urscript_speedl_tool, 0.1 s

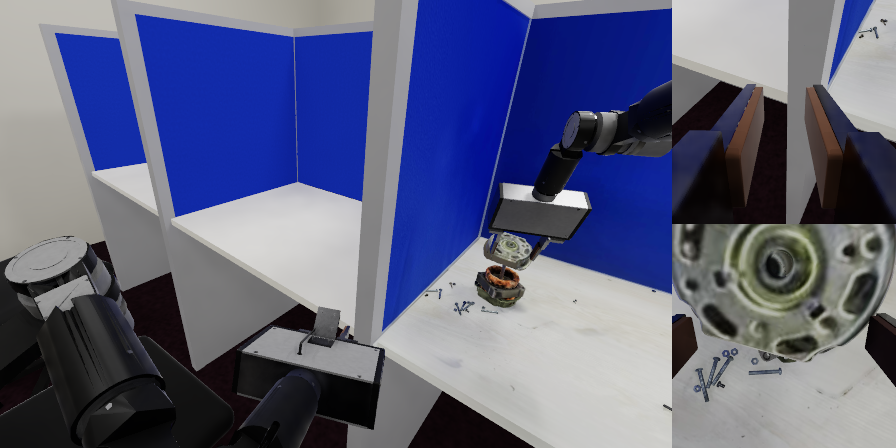R 387 328 598, 11 91 40, 96 1 -29, 73. L 10 333 354, 22 41 89, 97 1 -24, 17. Base. Camera 472, 1 42 91, 100 -3 0

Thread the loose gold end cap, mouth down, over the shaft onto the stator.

speedl(in_tool([-0.001, -0.002, -0.009, 0.01, -0.28, 0.00]), a=5) # right
rq_move(142) # right
speedl(in_tool([0.000, 0.000, 0.000, 0.00, 0.00, 0.00]), a=5) # left
rq_move(196) # left
set_base([0.000, 0.000, 0.00])
